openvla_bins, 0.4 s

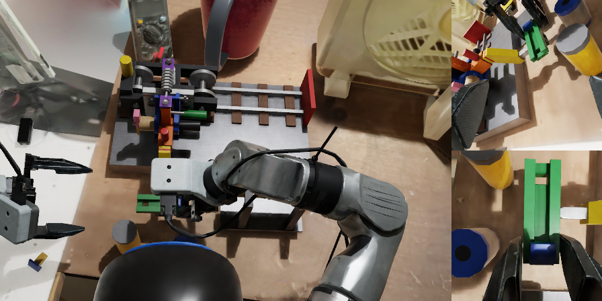R -71 84 690, -57 38 73, -3 -90 44, 28. L -208 70 636, 88 8 47, -21 95 22, 81. Camera 716, 9 -46 -88

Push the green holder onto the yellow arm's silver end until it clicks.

128 130 126 128 128 129 0 128 128 128 128 128 128 255
